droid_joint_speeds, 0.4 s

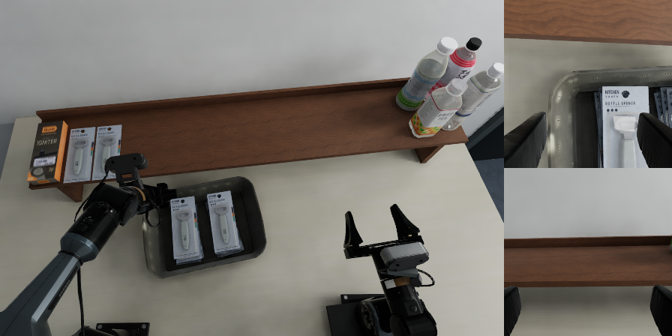R joints 4 2 0 2 4 0, 190 -290 242, 100 6 1, 6 -100 -3, 100. L joints -17 80 -55 10 46 -31, 310 205 180, 43 -4 -90, 3 -100 6, 66. Camera -3 9 902, 45 -7 -89, -11 -99 2

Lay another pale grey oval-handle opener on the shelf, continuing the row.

[0.00, 0.00, 0.00, 0.00, 0.00, 0.00, 0.00, -0.45, -0.13, 0.23, 0.24, -0.02, -0.62, 0.33]
